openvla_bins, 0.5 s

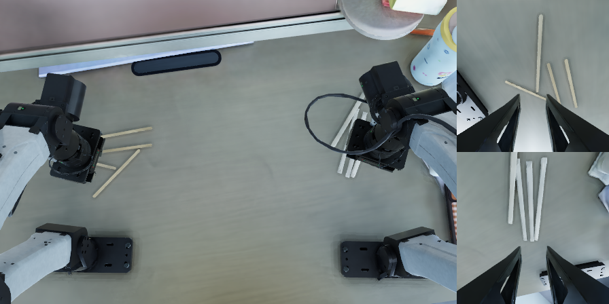R 265 8 800, 0 26 97, 94 33 -9, 40. L -274 24 820, 3 26 96, 23 -94 25, 40. Camera 856, -2 -25 -97

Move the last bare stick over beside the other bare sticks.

128 128 128 128 128 128 103 128 128 126 128 128 128 104
